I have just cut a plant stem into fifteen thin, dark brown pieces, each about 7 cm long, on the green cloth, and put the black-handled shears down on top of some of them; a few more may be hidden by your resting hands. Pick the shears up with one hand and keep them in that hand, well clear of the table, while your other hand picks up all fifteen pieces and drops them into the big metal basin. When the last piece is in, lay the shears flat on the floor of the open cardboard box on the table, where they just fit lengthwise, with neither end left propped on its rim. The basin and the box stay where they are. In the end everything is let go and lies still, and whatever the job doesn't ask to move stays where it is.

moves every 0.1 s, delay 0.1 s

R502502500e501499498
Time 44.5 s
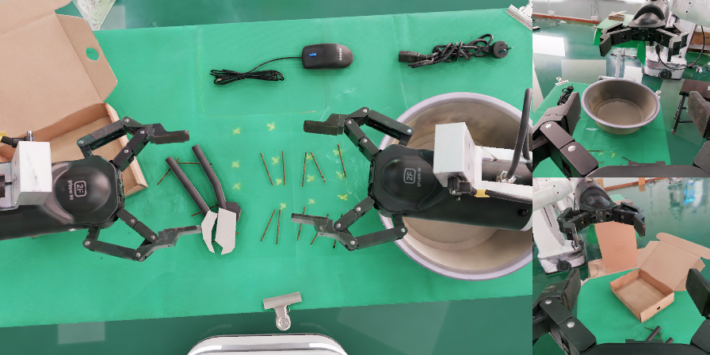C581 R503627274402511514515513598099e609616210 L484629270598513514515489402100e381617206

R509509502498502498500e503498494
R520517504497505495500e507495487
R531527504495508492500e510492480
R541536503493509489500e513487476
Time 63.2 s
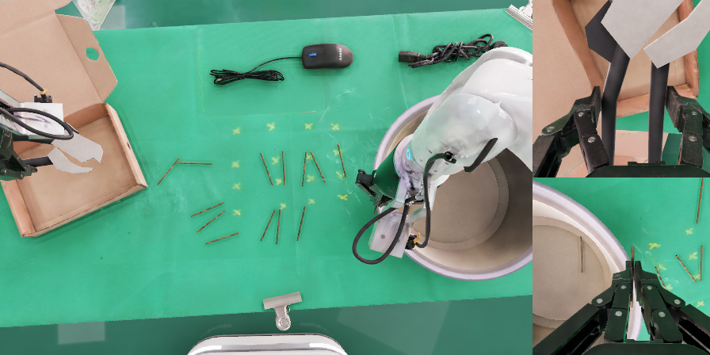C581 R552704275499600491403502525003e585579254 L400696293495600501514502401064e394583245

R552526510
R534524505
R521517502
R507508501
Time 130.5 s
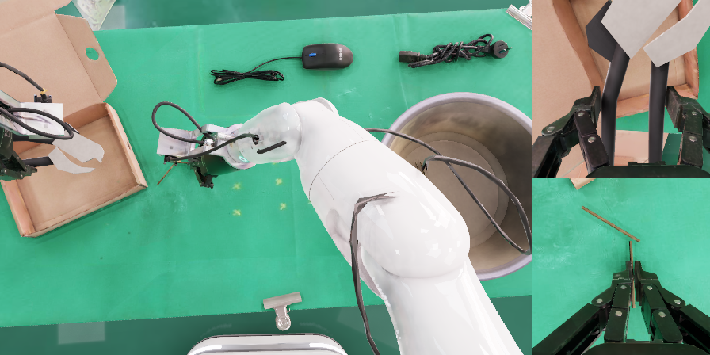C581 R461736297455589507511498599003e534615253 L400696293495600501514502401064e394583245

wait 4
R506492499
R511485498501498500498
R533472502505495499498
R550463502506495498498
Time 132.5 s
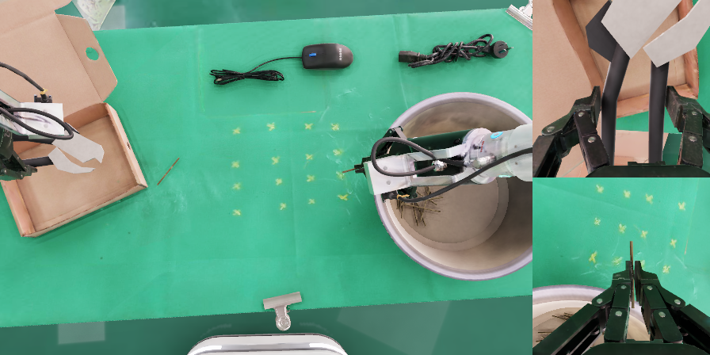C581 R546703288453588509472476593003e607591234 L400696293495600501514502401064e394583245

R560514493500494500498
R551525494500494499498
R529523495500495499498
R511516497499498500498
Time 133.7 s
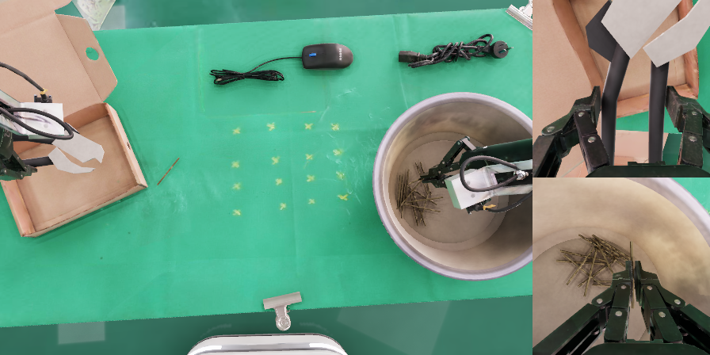C581 R570713286454589504462476589003e601598238 L400696293495600501514502401064e394583245

hold
hold
hold
hold
R491495501501499499520
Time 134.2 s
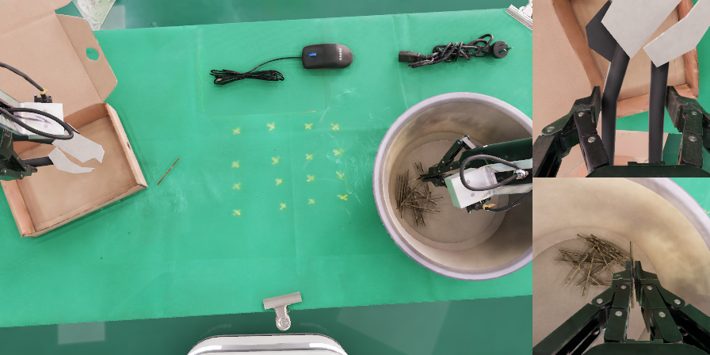C581 R570713286454589505462476589003e602597237 L400696293495600501514502401064e394583245

R483491502501498499520
R472483503503496497515
R459478505503495495500
R444478508505492495500
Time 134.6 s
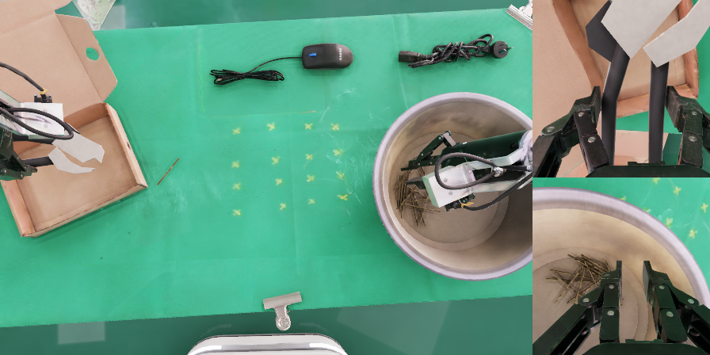C581 R555706286456590504458475587021e605593236 L400696293495600501514502401064e394583245

R442485511506492495500
R437495510505493496500
R434501510505493497500
R432507508505492497500
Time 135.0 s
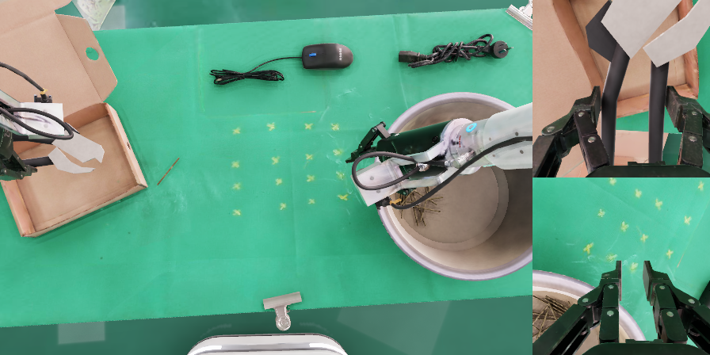C581 R529703289461592507450472582021e598589243 L400696293495600501514502401064e394583245

R432510508505492497500
R431512507505492498500
R430513506506493498500
R430515505506493497500
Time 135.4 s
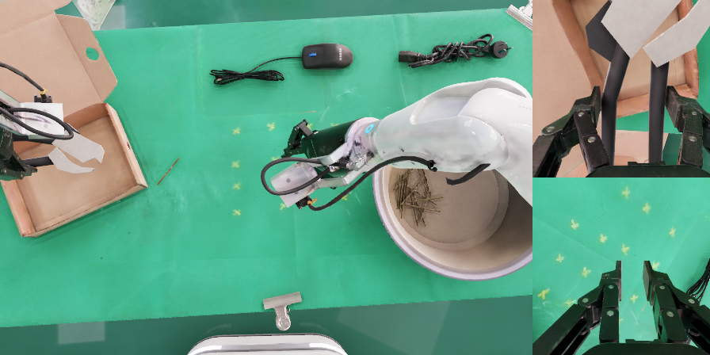C581 R502707293463592511444468576021e580591254 L400696293495600501514502401064e394583245

R429517503505492497500
R430518503505493498500
R430519501506493498500
R431522501506493498500
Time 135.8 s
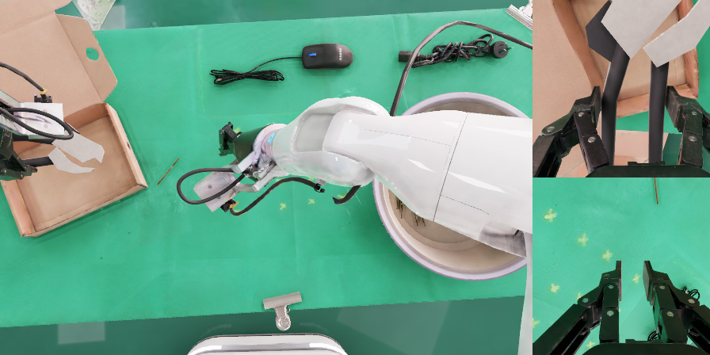C581 R474714295465592516437464569021e555597260 L400696293495600501514502401064e394583245

R430524501506493498500
R437530500506493497500
R442534498506493497500
R460532496505495498500
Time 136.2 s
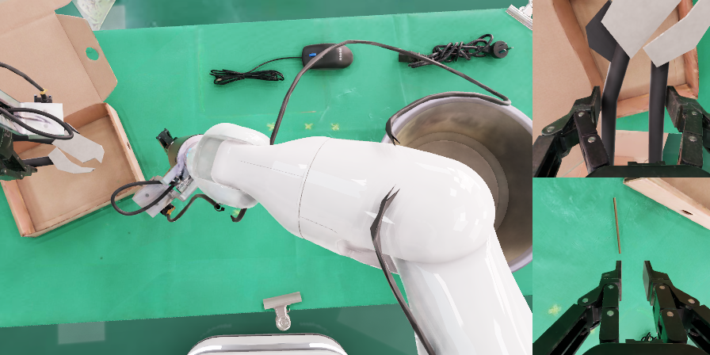C581 R450726298468592522430461560021e530605256 L400696293495600501514502401064e394583245

R474527493503496499500
R490521497502497499500
R495515496
R497508496
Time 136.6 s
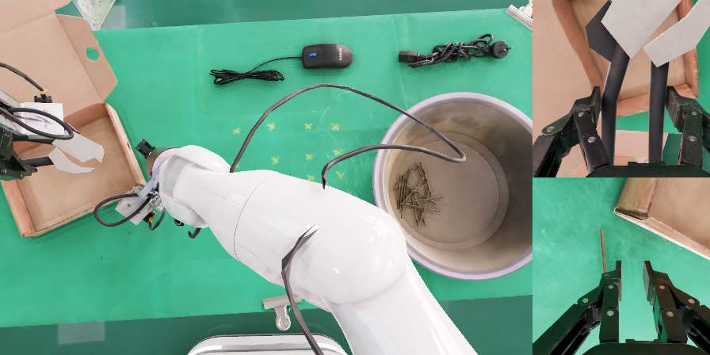C581 R444734296468591524428459556021e518612249 L400696293495600501514502401064e394583245

R499503498
hold
hold
hold
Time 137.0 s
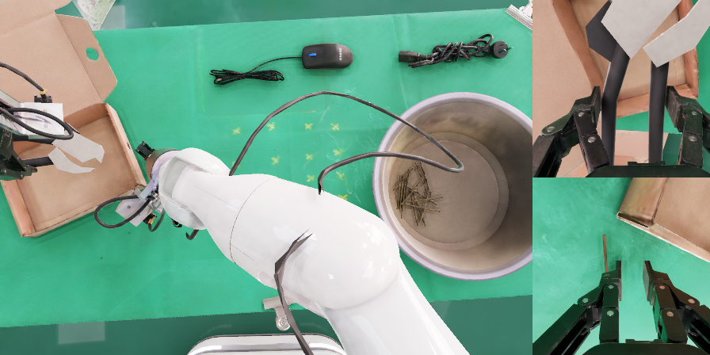C581 R444735296468591524427460556021e518613248 L400696293495600501514502401064e394583245

hold
R505501493499499498500
R510501488498499497500
R519501487497500495500
R527501488496500493500
R527501487496500493500
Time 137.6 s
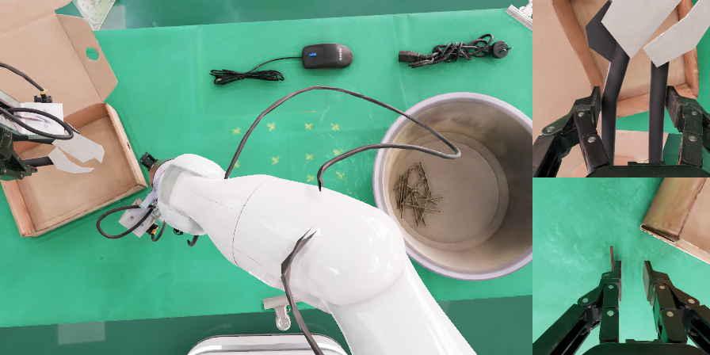C581 R449736289473594519425467557021e519611249 L400696293495600501514502401064e394583245

R526501485495501493500
R526501485495501493500
R526501484495500493500
R525501483495500493500
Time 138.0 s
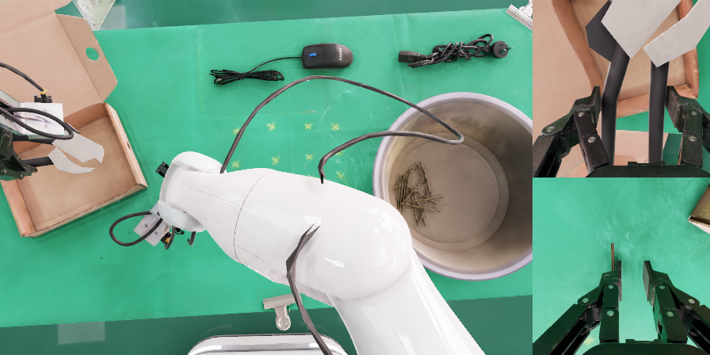C581 R459736282482598512422478559021e519609251 L400696293495600501514502401064e394583245

R525501483495500493500
R522501484495500494500
R520501485496500494500
R516501489497500495500
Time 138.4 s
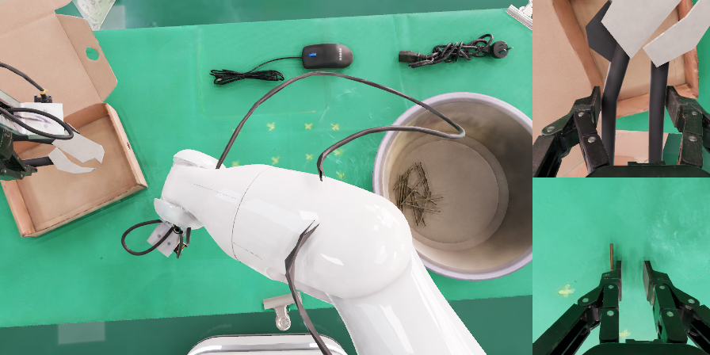C581 R468737276491599506421489560021e519608251 L400696293495600501514502401064e394583245

R512501493498500497500
R508495496e504500501
R507489498499500498500
R511494499498500496500
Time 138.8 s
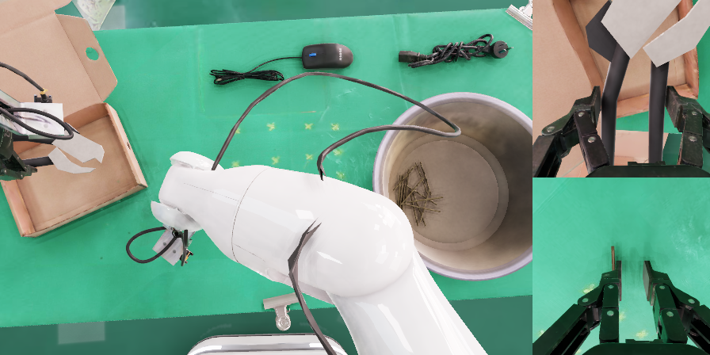C581 R471735273494600503420494560021e518608251 L400696293495600501514502401064e394583245

R512500496496500494500
R505506494497500497500
R498509494
R500507497
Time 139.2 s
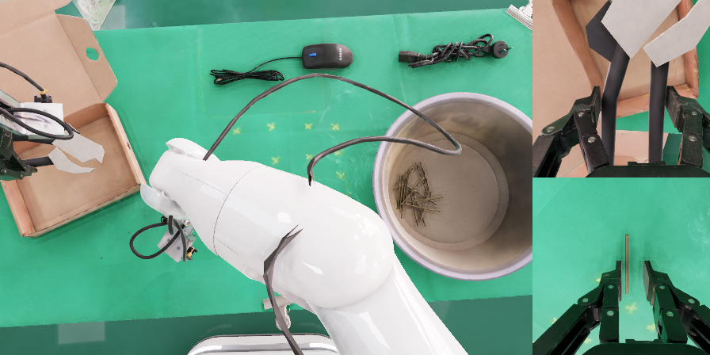C581 R474737272499600500420499560021e514608249 L400696293495600501514502401064e394583245

R501502500e495503496
Re496501497
hold
hold
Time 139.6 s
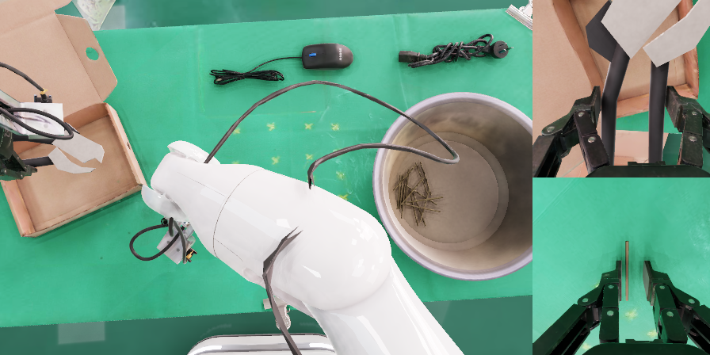C581 R474737272499600500420499560021e514609248 L400696293495600501514502401064e394583245

hold
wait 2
R501500500500500499478
R501500500500500499478
R499500499500500500489
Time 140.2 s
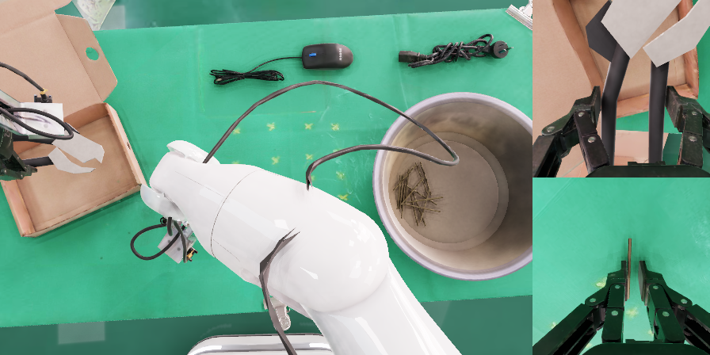C581 R474737272500600500420500560003e514609248 L400696293495600501514502401064e394583245

hold
R502501501
R502500502
R506493501499502500498
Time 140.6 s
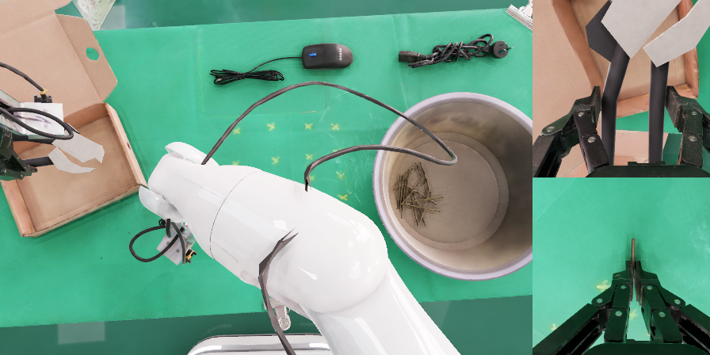C581 R474737272500600500420500560003e516608249 L400696293495600501514502401064e394583245

R511485501499503501498
R530472505499505501498
R547463508499506501498
R561462513500508501498
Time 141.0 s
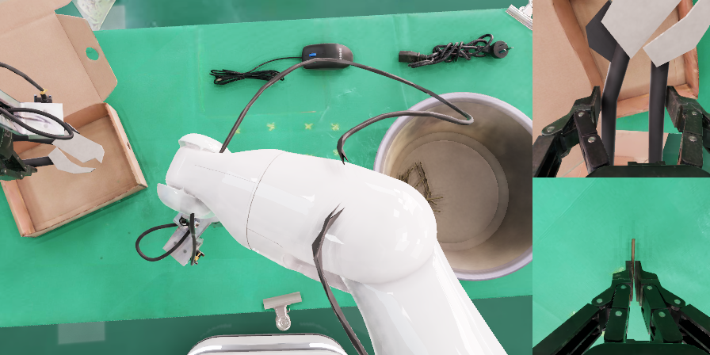C581 R483727271498600497424500564003e530602256 L400696293495600501514502401064e394583245

R565464511500509502498
R568468510499509501498
R568470511499509501498
R567473509499508502498
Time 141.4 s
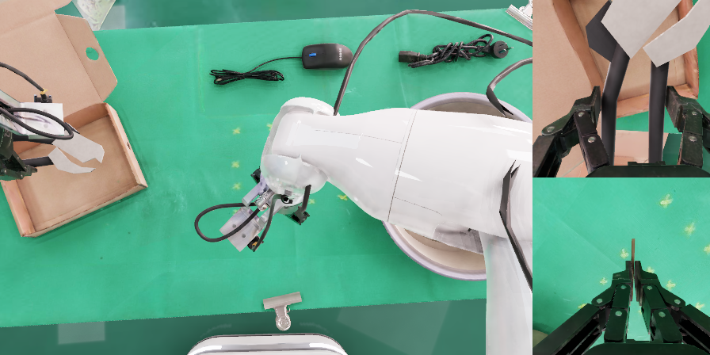C581 R509714274495600496431499573003e558593261 L400696293495600501514502401064e394583245

R568475508499508502498
R569478508499509502498
R569481507499510502498
R570490505501510502498
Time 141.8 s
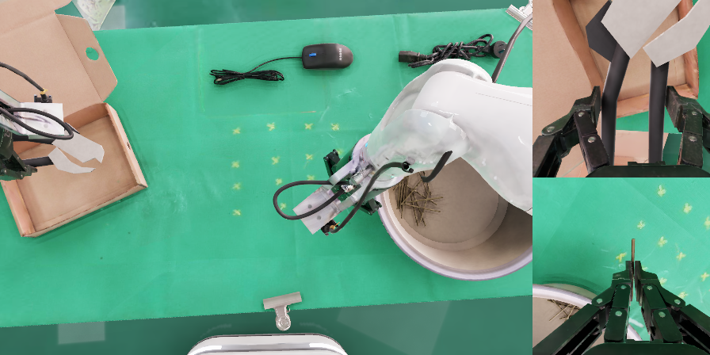C581 R536705278492600495439499580003e583587254 L400696293495600501514502401064e394583245

R571498505502510502498
R565513504502510502498
R558525503501510501498
R539523499500507501498
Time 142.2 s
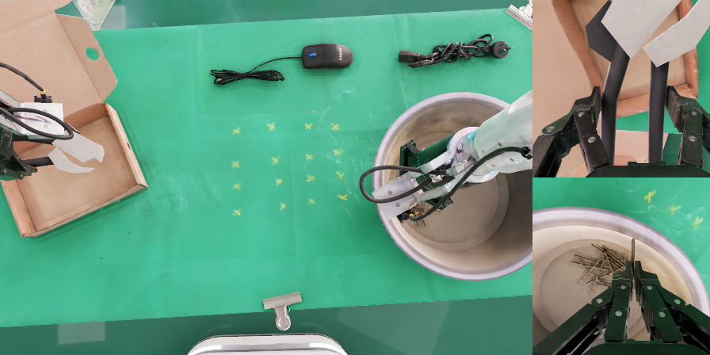C581 R563710281489599499450496586003e599587244 L400696293495600501514502401064e394583245

R523517500500504501498
R507508501
R502502500
hold
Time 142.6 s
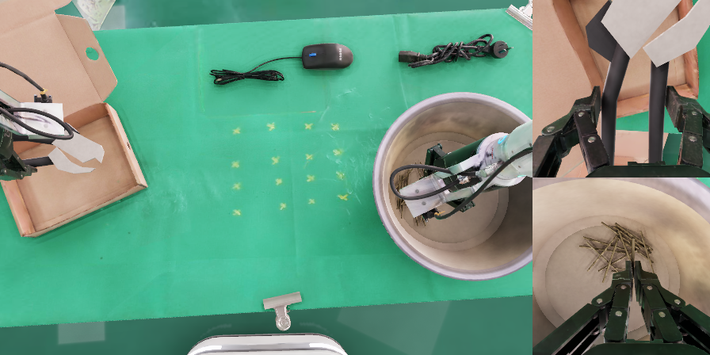C581 R569714281489599499453496588003e602589240 L400696293495600501514502401064e394583245

hold
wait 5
R499491500500500500520
R500482500500500500520
R501463502501501500515
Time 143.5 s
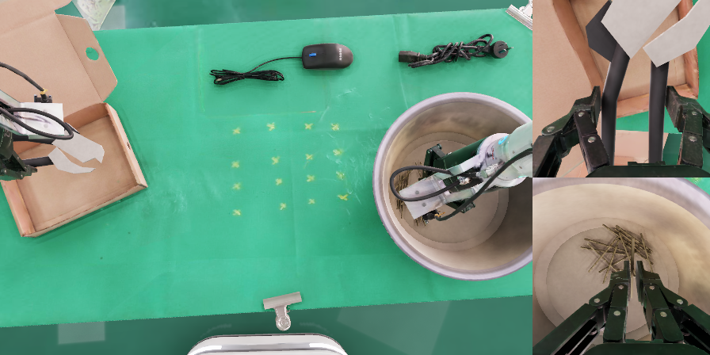C581 R568711281488599498452496588018e603587240 L400696293495600501514502401064e394583245

R501449502
R501457504
R502471504 Le501492501
R502486501 L500507500e501495501
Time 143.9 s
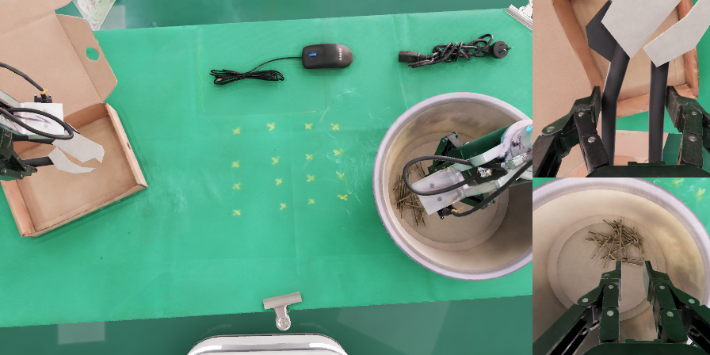C581 R568695281488599499453495588021e605580239 L400696292495600501513501401064e394583245

R500495502 L501512502
L501530500501500499490
L500544498
Re498493502 L497550496500500499490
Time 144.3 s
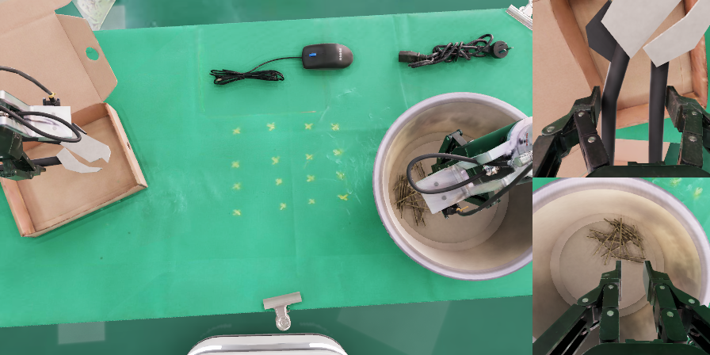C581 R568694281488599499453495588021e605578239 L400706293496600503514503401064e395587244

Re498493502 L498550497501500499490
R500498502 L500537497
L501524498
L501511501
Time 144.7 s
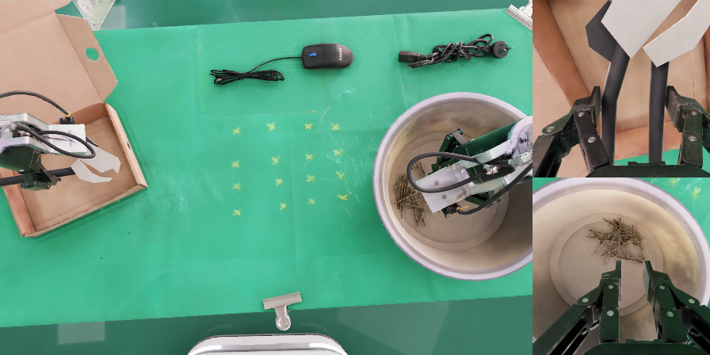C581 R568693281488599500453495588021e605577239 L399721293497600503514504401064e396595244

L501504500
hold
hold
hold
